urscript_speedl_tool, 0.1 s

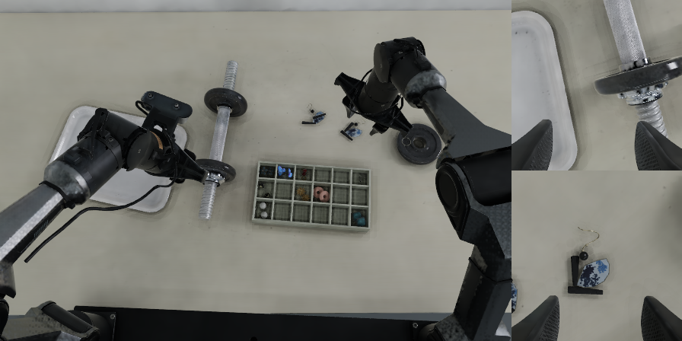R 208 786 409, -2 100 5, 74 4 -67, 50. L -151 714 293, 13 96 26, 90 0 -44, 50. Camera 855, -1 93 36, 100 1 0

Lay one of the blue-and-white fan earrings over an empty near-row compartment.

speedl(in_tool([-0.001, -0.016, 0.008, -0.01, 0.02, -0.04]), a=5) # right
rq_move(125) # right
speedl(in_tool([-0.078, -0.246, -0.038, 0.23, -0.06, -0.73]), a=5) # left
rq_move(126) # left
